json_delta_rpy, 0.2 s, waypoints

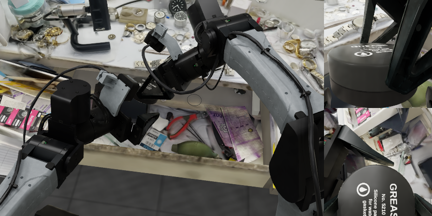R 304 86 233, -16 79 -60, 85 -19 -49, 70. L 280 106 198, 74 -56 -37, -59 -80 3, 97. Camera -121 0 779, 56 7 -82, 14 -99 1

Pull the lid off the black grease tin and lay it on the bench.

{"right": {"position": {"x": -0.1, "y": 0.0, "z": -0.2}, "grip": 0.60}, "left": {"position": {"x": 12.3, "y": -3.1, "z": 15.4}, "rotation": {"roll": -1.2, "pitch": -4.1, "yaw": 1.5}, "grip": 1.00}}
